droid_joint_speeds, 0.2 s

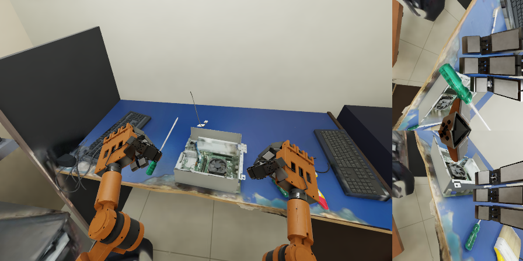R joints 93 -95 -114 -100 99 -45 -79, 505 -211 182, 17 62 -76, -41 75 52, 48, tips -132 -53 131, -149 -107 130, -125 -134 129, -102 -160 116. L joints -92 -93 -53 111 -111 51 -88, 555 145 204, 0 -62 -79, 57 64 -51, 16, tips -135 65 123, -129 100 117, -87 108 115, -64 133 104. Torso joints 631. Base. Camera 82 -3 701, 78 0 -62, -1 -100 -1

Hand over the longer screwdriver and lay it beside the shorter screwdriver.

[-0.14, 0.30, -0.44, -0.09, -0.34, -0.14, 1.47, 0.59, 0.000, 0.000, 0.000, 0.000, 0.000, 0.000, 0.000, 0.000, 0.000, 0.000, 0.000, 0.000, 0.33, -0.14, 0.24, 0.20, 0.38, -0.13, -0.88, 0.87, 0.000, 0.000, 0.000, 0.000, 0.000, 0.000, 0.000, 0.000, 0.000, 0.000, 0.000, 0.000, 0.000, 0.000, 0.000, 0.00]
